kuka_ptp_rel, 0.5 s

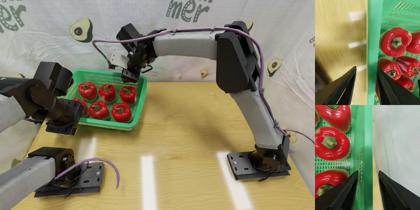R joints 49 138 118 -36 -3 -32, 386 151 95, 33 46 -83, 94 -20 26, 44. L joints -8 47 30 -57 -7 -86, 159 310 92, 29 9 -95, 94 -20 27, 42. Camera -99 62 528, 59 -7 -80, -8 -100 3

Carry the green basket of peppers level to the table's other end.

R: PTP_REL {A1 -0.15, A2 0.49, A3 1.18, A4 -1.28, A5 -0.44, A6 -0.71}
R: GRIP(30.7)
L: PTP_REL {A1 0.13, A2 -0.55, A3 0.18, A4 -0.29, A5 -0.10, A6 -0.49}
L: GRIP(29.9)
